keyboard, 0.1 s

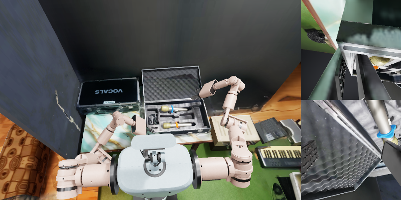R 318 1172 843, -60 77 22, -51 -16 -85, 80. L -16 1270 567, 72 70 -7, -7 17 98, 10. Camera 1347, -2 83 56, 100 3 0

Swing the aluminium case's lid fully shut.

R> d17 r4 w8 k1 e5 j4 x1 L> x10
